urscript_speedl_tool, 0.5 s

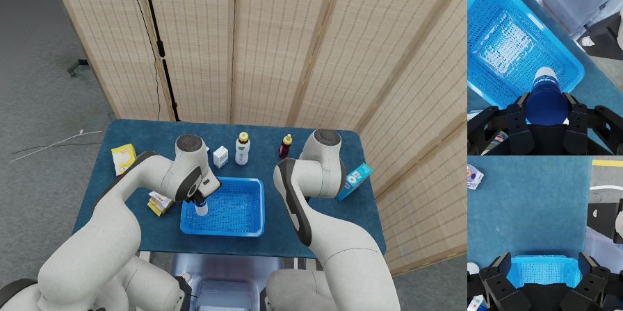R 257 892 431, 0 100 1, -4 1 -100, 85. L -103 918 419, 0 100 -1, -74 -1 -67, 42. Camera 1206, 2 84 54, 100 -2 0

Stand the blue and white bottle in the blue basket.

speedl(in_tool([0.000, 0.000, 0.000, 0.00, 0.00, 0.00]), a=5) # right
rq_move(0) # right
speedl(in_tool([-0.001, 0.000, 0.066, 0.00, 0.00, 0.00]), a=5) # left
rq_move(249) # left
